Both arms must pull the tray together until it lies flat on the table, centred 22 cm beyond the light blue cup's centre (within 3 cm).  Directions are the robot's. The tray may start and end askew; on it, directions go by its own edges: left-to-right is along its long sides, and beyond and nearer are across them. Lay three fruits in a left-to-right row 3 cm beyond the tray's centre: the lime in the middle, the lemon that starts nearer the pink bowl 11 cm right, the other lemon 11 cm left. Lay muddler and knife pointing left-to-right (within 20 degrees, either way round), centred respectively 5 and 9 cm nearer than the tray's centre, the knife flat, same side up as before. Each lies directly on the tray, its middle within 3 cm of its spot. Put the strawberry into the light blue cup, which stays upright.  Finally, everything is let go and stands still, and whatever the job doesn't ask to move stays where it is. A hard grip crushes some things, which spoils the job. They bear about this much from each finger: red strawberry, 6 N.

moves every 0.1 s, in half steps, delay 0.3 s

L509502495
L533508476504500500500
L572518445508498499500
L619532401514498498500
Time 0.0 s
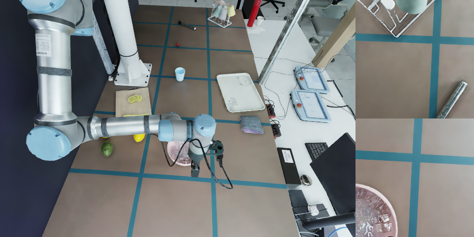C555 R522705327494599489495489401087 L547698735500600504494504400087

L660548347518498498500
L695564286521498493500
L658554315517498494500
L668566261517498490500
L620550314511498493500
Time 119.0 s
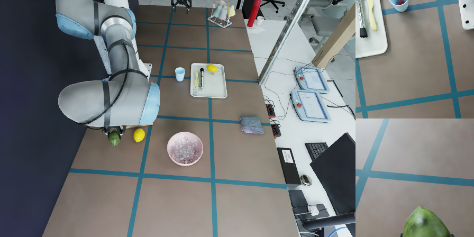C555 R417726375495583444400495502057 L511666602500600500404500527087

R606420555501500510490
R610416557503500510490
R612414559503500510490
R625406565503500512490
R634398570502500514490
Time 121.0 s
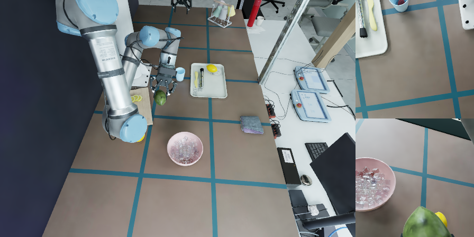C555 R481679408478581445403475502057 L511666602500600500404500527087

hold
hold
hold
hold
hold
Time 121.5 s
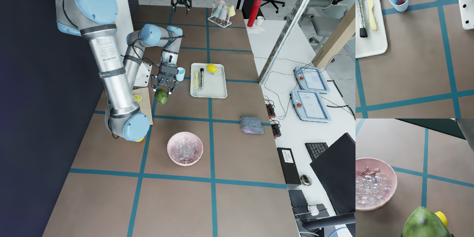C555 R482678408477581445403474502057 L511666602500600500404500527087

R504504503
R522516515502496500490
R551532536502490498490
R587552564504484498490
R622574594503476496490
R654594622503470494490
R682610649505464491490
R646588623503470494490
R659598642505466491490
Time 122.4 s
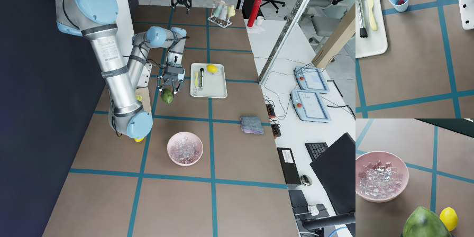C555 R491683415481582445403475496057 L511666602500600500404500527087

R671606662505464489490
R637584632503470492490
R655596658505466489490
R663602679505462489490
R631582649503470492490
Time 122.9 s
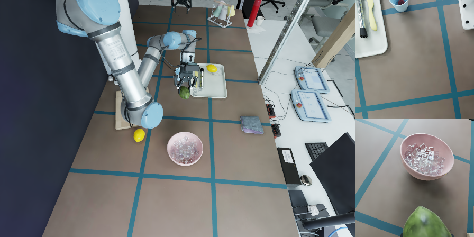C555 R516698435494583445404480479057 L511666602500600500404500527087

R642588672505466489490
R646590689504462487490
R616572655503470490490
R620576674505466489490
R620574685504466487490
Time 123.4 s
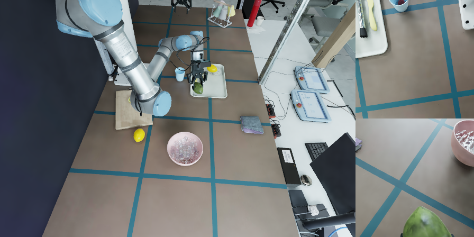C555 R539712459508584447408485463057 L511666602500600500404500527087

R622574701504462485490
R618570705504462485490
R607562698504464485490
R591552682504468485490
R572542658504472487490
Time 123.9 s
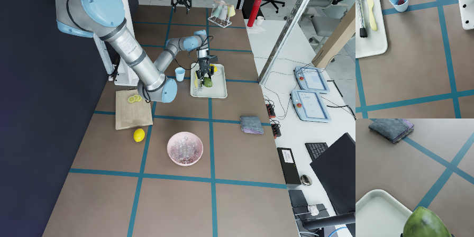C555 R558724486523584451416492446057 L511666602500600500404500527087

R554530628503478490490
R536520594501484492490
R522512562501490496490
R511506537502494498490
R505502522
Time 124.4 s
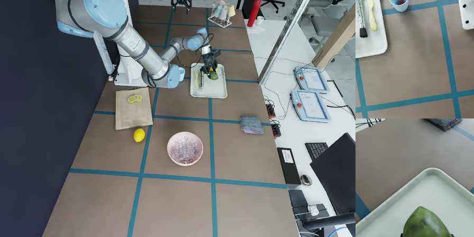C555 R571732511536583458425498434057 L511666602500600500404500527087

R501502512
R499500508
R499500506
R499500506
R499500504
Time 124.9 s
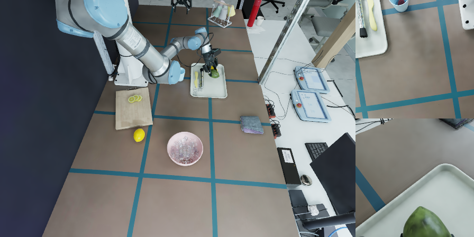C555 R574733516538583459427500431057 L511666602500600500404500527087

hold
hold
hold
hold
hold
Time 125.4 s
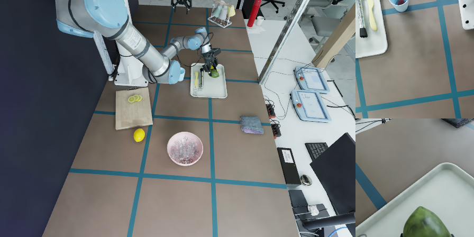C555 R573733517538583460428500431057 L511666602500600500404500527087

R500508498
R500518498
R500528498
R500536498
R500540498
R500540500
R500540500498500498490
R500538500
R500532500
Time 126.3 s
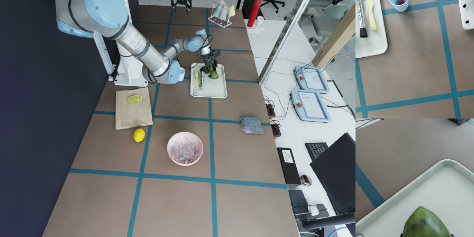C555 R573737517538583460428500431057 L511666602500600500404500527087

R500526500
R500518500
R500510500
R500506500500500500517
R500502502500500500517
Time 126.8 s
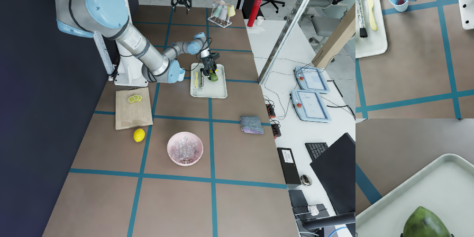C555 R573742517539582459428500431057 L511666602500600500404500527087

R500500502500500500517
R500500502500500500517
R500500500500500500516
R500500500
R493482507
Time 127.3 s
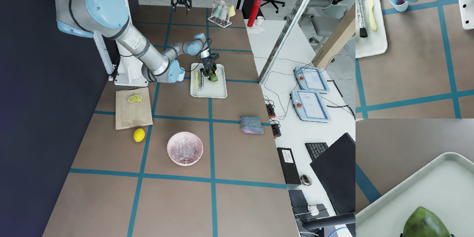C555 R573743517539582459428500431066 L511666602500600500404500527087

R484466516
R465430523
R449400527
R432386488500504500500
R421384449500508500500
R416386412500512500500
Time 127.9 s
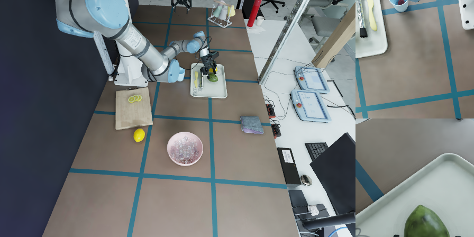C555 R572739519539582459428500431074 L511666602500600500404500527087

R413390386500514500500
R432418404500512500500
R435418395500512500500
R434416389500512500500
R426410378500514500513
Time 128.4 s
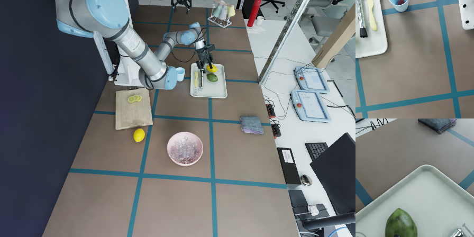C555 R560723512537582458425500434074 L511666602500600500404500527087

R421402369500514500513
R437424395500512500513
R437422395500512500513
R434422393500512500500
R439426399500512500500
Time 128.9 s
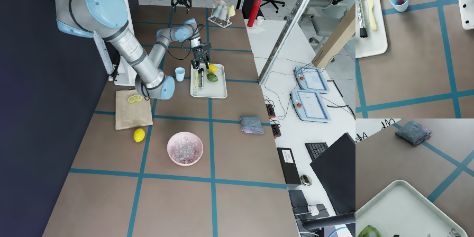C555 R550710496535583455421500439079 L511666602500600500404500527087

R444430404500510500500
R459450431500508500500
R474466453
R486482471
R494490483
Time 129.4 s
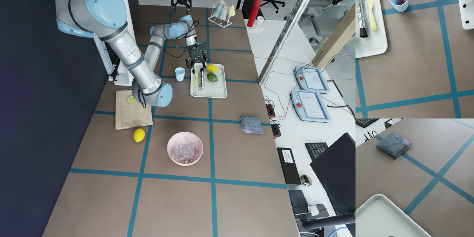C555 R540699482532583454418500443087 L511666602500600500404500527087

R497496490
R499498494
hold
hold
hold
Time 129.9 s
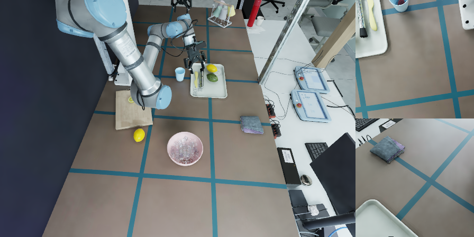C555 R538695477531583453417500445087 L511666602500600500404500527087

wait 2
R492512497
R466542484502504502500
R425584463502510504500
R373630437504518503500
R321668407507526505500
R347638420506522503500
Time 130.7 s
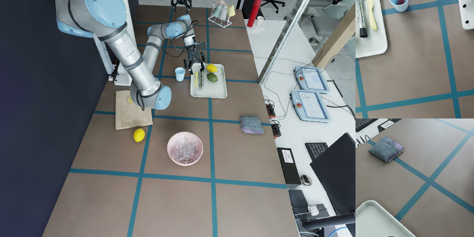C555 R537697476531583453416500446087 L511666602500600500404500527087

R312650394506528503500
R278650366504532503500
R317616388504526503500
R285614359502530504500
R340576393502522502500
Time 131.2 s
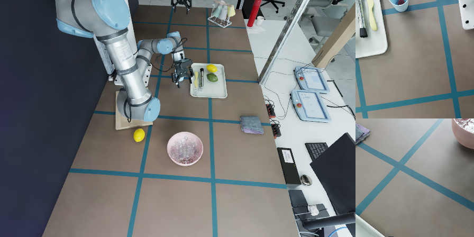C555 R515718464524585452410500456087 L511666602500600500404500527087

R310572364500526502500
R289560339498532500500
R326544364498526500500
R314528346496530500500
R319508339496530499500
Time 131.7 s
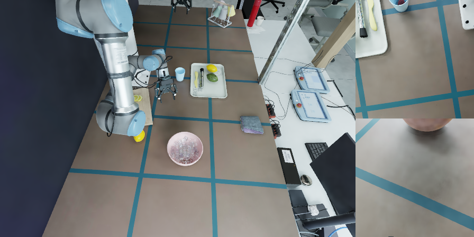C555 R486735445515585450405499469087 L511666602500600500404500527087

R320490331494530499500
R337476337494528497500
R366468361494524497500
R403468397496518497500
R439476433498512498500
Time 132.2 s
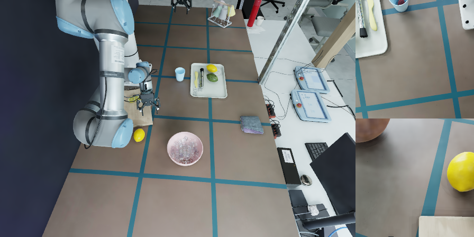C555 R458739421507584447401499485087 L511666602500600500404500527087

R465484462498508498500
R482490482
R491494493
R496496499
R498498498
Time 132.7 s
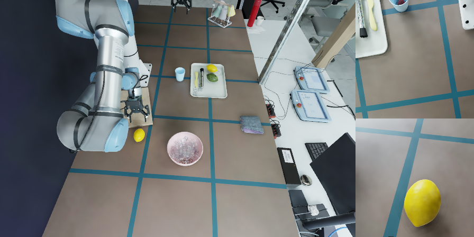C555 R444735406504583444400500494087 L511666602500600500404500527087

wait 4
R503502492
R506506481
R508508471500502502500
R511512462
R513514458
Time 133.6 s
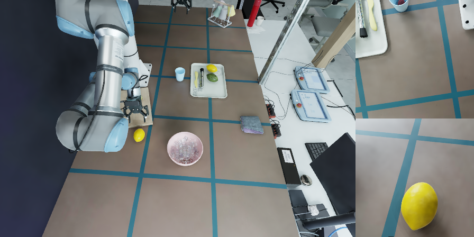C555 R443735405503583444400500495087 L511666602500600500404500527087

R513516456
R510514467
R508516467
R506516471
R505516473
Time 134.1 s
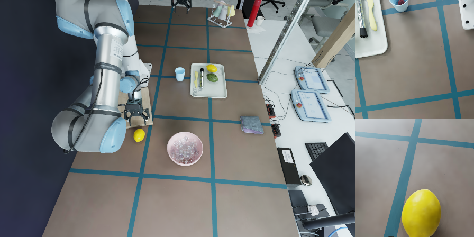C555 R444736400502583444400499495087 L511666602500600500404500527087

R505516473
R505516475
R503516475
R503516479
R502516480
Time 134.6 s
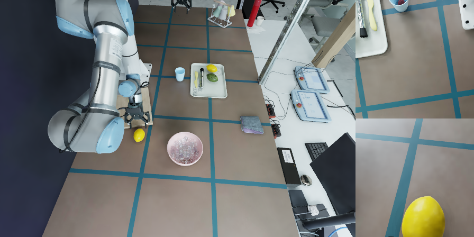C555 R445738396502583444400499495087 L511666602500600500404500527087

R502514482
R502514484
R502512486
R502512486
R502510488
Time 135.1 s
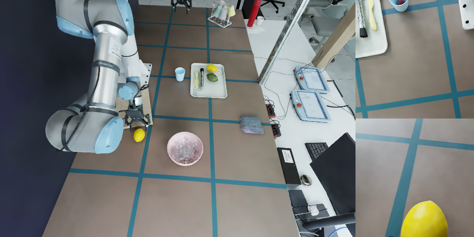C555 R445741393502583444400499495087 L511666602500600500404500527087

R503508490
R503508490
R503508490
R501508490
R501508492
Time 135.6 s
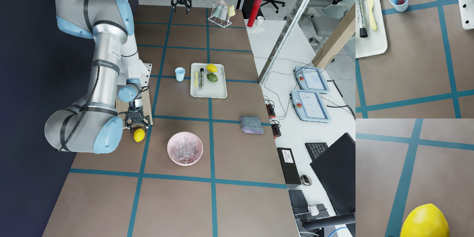C555 R445742391502583444400499495087 L511666602500600500404500527087

R501508492
R501506492
R501506492
R501506492
R503506492
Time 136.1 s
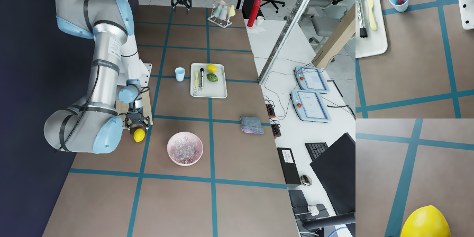C555 R445743390502583444400499495087 L511666602500600500404500527087

R503508492
R503508492
R501506492
R501504494
R501504494
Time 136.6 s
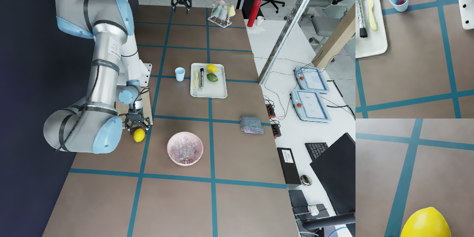C555 R445744390502583444400499495087 L511666602500600500404500527087

R501502496
R501502496
hold
hold
hold
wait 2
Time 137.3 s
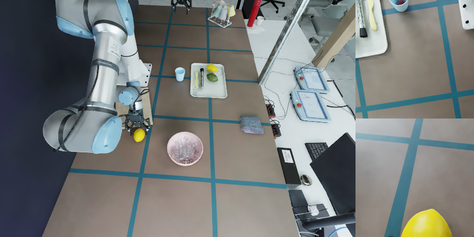C555 R445744389502583444400499495087 L511666602500600500404500527087

hold
R500500502500502500460
R500500502500502500460
R500500502500502500460
hold
R500500502502500500460
R500500502502500500460
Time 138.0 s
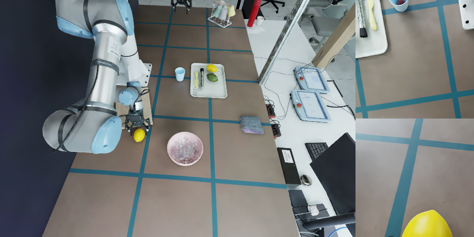C555 R446744388502583444400499496080 L511666602500600500404500527087

R500500502502500500460
R500500500500500500460
hold
hold
hold
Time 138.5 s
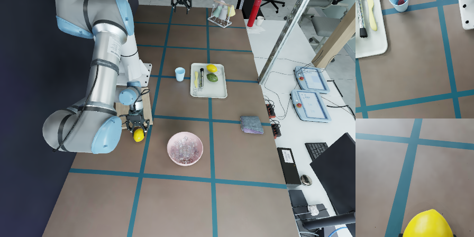C555 R446744389502583444400500496062 L511666602500600500404500527087

hold
R500478500
R500456500
R526426513500496500490
R551402524500494500490
R586392540502490500490
R613388550502486500490
